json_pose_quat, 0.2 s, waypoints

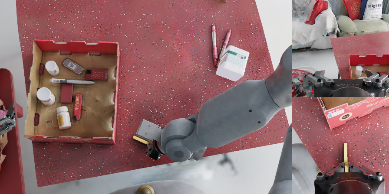R 275 -42 16, 14 21 -97, 82 -57 0, 8. L 425 334 242, 80 -20 -56, -24 -97 0, 101. Camera 110 0 1279, 24 -4 -97, -18 -98 0
{"right": {"position": [0.275, -0.042, 0.016], "rotation": [0.060, -0.877, -0.462, -0.114], "gripper": 0.008}, "left": {"position": [0.425, 0.334, 0.242], "rotation": [0.058, 0.878, -0.106, 0.463], "gripper": 0.101}}

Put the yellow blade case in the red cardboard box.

{"right": {"position": [0.276, -0.041, 0.034], "gripper": 0.000}}
